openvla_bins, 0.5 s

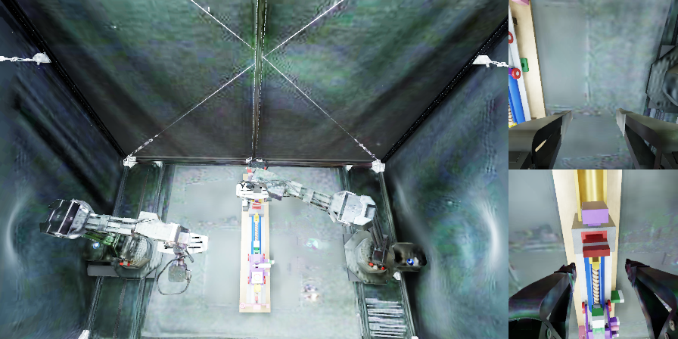R 12 121 1098, 0 45 89, 100 1 0, 49. L -216 262 959, 0 44 90, -100 1 0, 50. Camera 1216, 2 -45 -89

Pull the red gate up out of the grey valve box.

129 119 108 128 128 128 212 128 128 128 128 128 128 213
